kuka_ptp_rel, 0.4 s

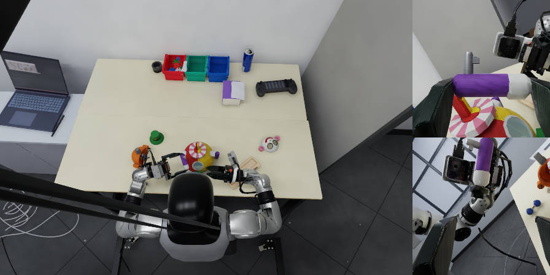R joints -15 -38 5 -12 76 54 52, 213 -35 162, 8 99 15, 64 6 -77, 63. L joints -8 38 -5 -13 -34 -25 -58, 233 66 202, 23 -95 21, -82 -30 -48, 59. Camera -110 -47 1058, 47 3 -88, 2 -100 -2

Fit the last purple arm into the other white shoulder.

R: PTP_REL {A1 8.15, A2 2.19, A3 -2.13, A4 -10.32, A5 -6.01, A6 -7.36, A7 -6.34}
R: GRIP(63.9)
L: PTP_REL {A1 0.65, A2 13.87, A3 7.23, A4 1.07, A5 -8.56, A6 9.87, A7 -6.24}
L: GRIP(18.1)
